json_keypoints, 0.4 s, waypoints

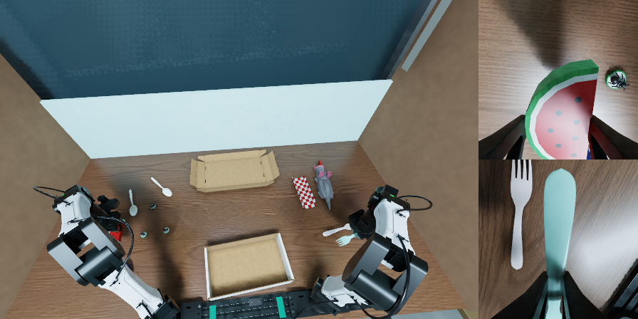R 188 -440 111, 1 -7 -100, -94 -33 2, 11. L 292 501 97, -2 -1 -100, 8 -100 1, 49. Camera -45 9 872, 65 -4 -76, -8 -100 -2
{"right": {"points": [187.5, -431.8, 230.7, 202.8, -435.0, 110.8, 173.7, -445.2, 111.3]}, "left": {"points": [293.6, 502.7, 217.0, 294.2, 466.8, 97.4, 288.9, 535.7, 96.7]}}

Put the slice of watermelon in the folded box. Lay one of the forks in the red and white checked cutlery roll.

{"right": {"points": [298.6, -383.3, 227.2, 307.2, -380.2, 107.1, 293.9, -395.1, 107.4]}, "left": {"points": [249.3, 348.6, 212.3, 243.1, 342.6, 91.9, 253.2, 365.3, 92.8]}}
